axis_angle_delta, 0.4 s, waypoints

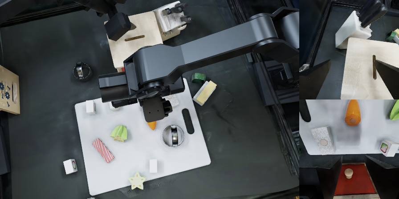R 55 -43 77, 16 3 -99, 0 100 3, 45. L 265 -44 145, 2 -60 -80, -99 -11 6, 86. Camera -119 -11 704, 23 -6 -97, -25 -97 0

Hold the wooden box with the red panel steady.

right position: 4.5 -0.3 1.3; rotation: -0.19 -0.98 -0.03 9.6; gripper: 4.6
left position: 0.0 0.0 0.0; rotation: 0.22 0.65 0.73 0.1
